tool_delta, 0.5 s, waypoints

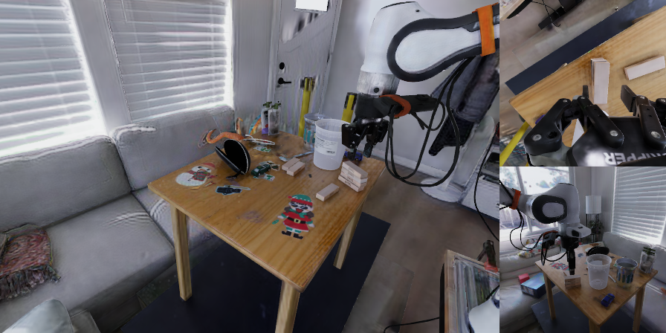R 308 306 599, 2 100 -1, -94 1 -35, 52. Camera 404, 1 50 86, 100 -2 0

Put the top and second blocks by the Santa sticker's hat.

R498500551499498499501
